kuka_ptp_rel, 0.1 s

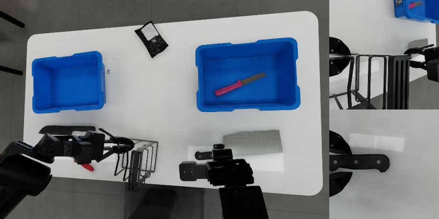R joints -20 -58 59 -114 31 43 68, 316 -277 22, 0 -1 -100, 99 14 0, 32. L joints -22 40 -45 -108 0 28 -61, 352 27 111, -7 -69 -72, -100 10 1, 2. Camera 450 -200 702, 4 18 -98, 1 -98 -18

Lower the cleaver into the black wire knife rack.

R: PTP_REL {A1 -0.21, A2 -1.34, A3 -0.79, A4 -2.58, A5 0.00, A6 1.04, A7 1.72}
R: GRIP(0.0)
L: GRIP(0.0)
